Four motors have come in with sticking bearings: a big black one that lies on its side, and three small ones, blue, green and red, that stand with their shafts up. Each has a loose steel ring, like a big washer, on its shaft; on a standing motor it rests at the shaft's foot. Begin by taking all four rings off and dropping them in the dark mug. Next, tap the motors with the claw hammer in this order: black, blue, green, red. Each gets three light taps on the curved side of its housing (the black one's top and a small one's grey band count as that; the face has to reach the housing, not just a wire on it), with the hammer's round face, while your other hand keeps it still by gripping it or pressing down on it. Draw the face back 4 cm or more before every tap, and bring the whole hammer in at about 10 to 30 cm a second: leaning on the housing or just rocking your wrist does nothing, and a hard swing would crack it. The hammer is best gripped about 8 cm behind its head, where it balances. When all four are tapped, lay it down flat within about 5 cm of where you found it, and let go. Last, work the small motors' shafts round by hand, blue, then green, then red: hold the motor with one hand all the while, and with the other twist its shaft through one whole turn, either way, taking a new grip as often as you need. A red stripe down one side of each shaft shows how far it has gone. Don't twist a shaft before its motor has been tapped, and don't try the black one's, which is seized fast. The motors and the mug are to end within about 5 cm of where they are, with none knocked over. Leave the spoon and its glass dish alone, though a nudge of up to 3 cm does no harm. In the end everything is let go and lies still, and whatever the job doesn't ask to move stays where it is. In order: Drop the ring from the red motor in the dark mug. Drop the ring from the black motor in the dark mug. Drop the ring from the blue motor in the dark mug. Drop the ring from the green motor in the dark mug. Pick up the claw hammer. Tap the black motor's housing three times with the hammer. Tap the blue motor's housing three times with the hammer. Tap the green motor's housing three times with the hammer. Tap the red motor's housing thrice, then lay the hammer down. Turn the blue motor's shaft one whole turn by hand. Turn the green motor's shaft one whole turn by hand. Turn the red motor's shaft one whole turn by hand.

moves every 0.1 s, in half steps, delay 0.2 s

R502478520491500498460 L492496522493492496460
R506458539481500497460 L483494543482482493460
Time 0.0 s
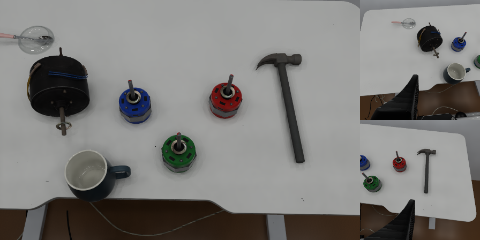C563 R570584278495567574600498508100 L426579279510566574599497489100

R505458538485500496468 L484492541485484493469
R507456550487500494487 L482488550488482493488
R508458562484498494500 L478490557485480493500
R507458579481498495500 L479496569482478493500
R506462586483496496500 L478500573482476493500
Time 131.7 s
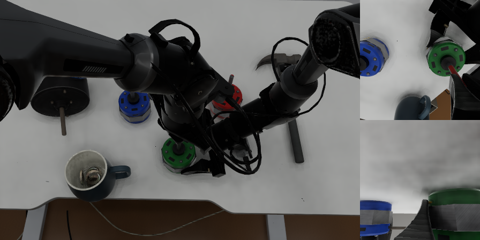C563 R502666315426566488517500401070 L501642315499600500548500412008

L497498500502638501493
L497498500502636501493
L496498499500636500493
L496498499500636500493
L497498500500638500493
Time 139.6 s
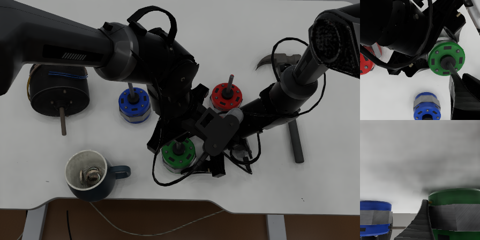C563 R502666315426566487517500401070 L501642315499600500424500435009

L499500502500514500493
hold
hold
hold
R498500499500500500520 L499478502501500498540
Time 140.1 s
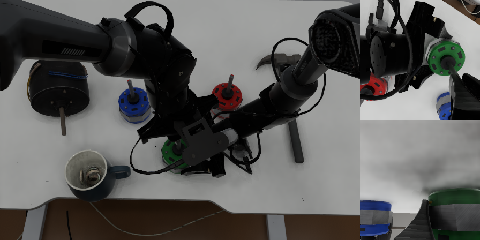C563 R502666315426566487517500401070 L501642315500600501412500453009

R500500500500500500520 L500456500501500498540
R519476503501500498514 L495444503513508500540
R537456505 L494442508524518499540
R540454505 L493458505527520499540
R546452507501498496500 L497474503527522502534
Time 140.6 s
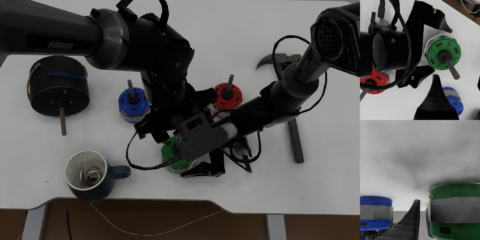C563 R503662316425565488517501401088 L499636316499600505411501455067

R549446510501498493500 L508482506528524500517
R542452509501498493500 L512486505524522499506
R538452524508492484500 L516488506521520500500
R534452534513486475500 L519490505518520500500
R527468530512488476500 L517490501514514499500
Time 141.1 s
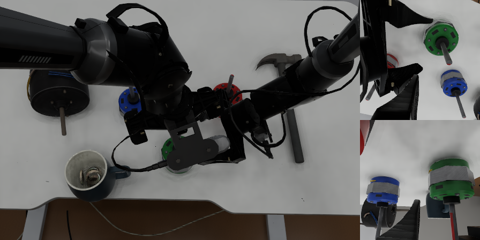C563 R510650318427567487518501402088 L498633317498598520405504469099

R527472549515490473500 L516492500511510499500
R528472560516490469500 L514494499508508499500
R531470578515490463500 L518496500510512501500
R533470588513492459500 L524498502514518502500
R534474591509496458500 L538502508522524508500
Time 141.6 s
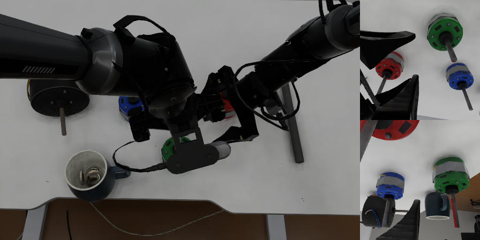C563 R515642326441579486528504404088 L500632318497596527403504476099

R532474587506500458500 L551508514527530512500
R528478578505502460500 L562516523531528518500
R529486568504504461500 L564522530533526523500
R521494549503504471500 L561530536535514521500
R515498536504504480500 L559534539536506517500
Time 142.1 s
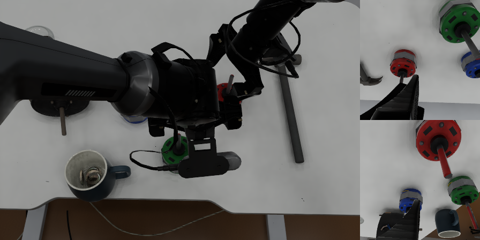C563 R521635343465593488531500405088 L509635322494590543400497494099

R509502526504504485500 L559536542535496508500
R506502524506504487500 L559536544534490503500
R511502525508504481500 L557532545531486497500
R511500525511504478500 L548524540528488495500
R511500525511506478500 L540516533522490495500
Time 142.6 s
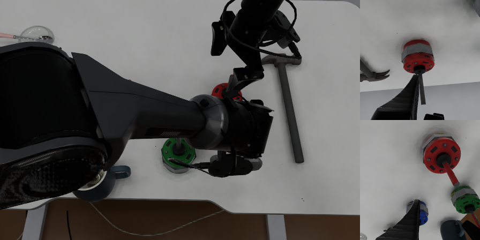C563 R524634347476597490528497404088 L520644331486578562401491490099

R506502521510504485500 L529508519515494497500
R508504515512504486500 L525504513514496496500
R507506511513502487500 L524504512512498495500
R508506509513502487500 L525504511512498495500
R505506509513502490500 L524504509509498495500
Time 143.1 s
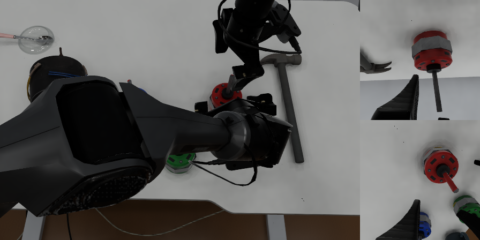C563 R526634348489599494524497403088 L525648337484571569402495483099

R504504511515502492500 L520502507509498495500
R504504511515502492500 L520500507509500495500
R504502511514500493500 L520500507511500496500
R503502513514500493500 L520500507510500498500
R500502513511500496500 L516498503507500498500
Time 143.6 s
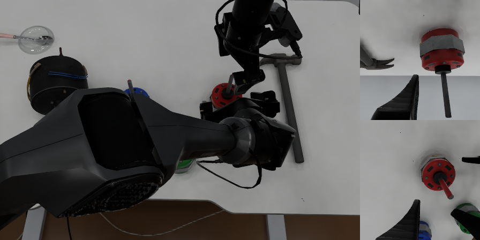C563 R528635346497600498523499403088 L528650340484568572402498480099

R498502514510500498500 L513496497
R496502515507498501500 L509492495
R496500515507498501500 L509492495
R496500515507498501500 L509492495
R497500513506498502500 L509494495
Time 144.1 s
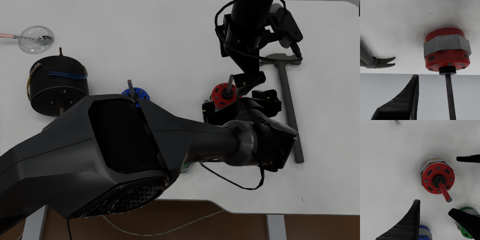C563 R528635346499600500522500402088 L528651341484566573402499479099

R498500509 L505496497
R499500504 L503496500
hold
hold
hold
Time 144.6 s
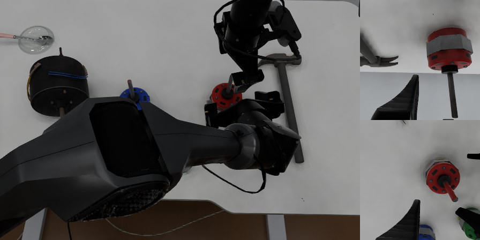C563 R528635348498600503523503403088 L529650340485566574402500480099

R500500500500500500460
R498500499500500500460
R498500499500500500460
R500500500500500500478
R500500500500500500490
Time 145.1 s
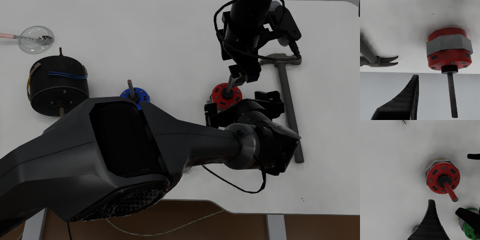C563 R528635348498600503523503403044 L529650340485566574402500480099

hold
hold
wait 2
L498518514
L495534525
L493546530
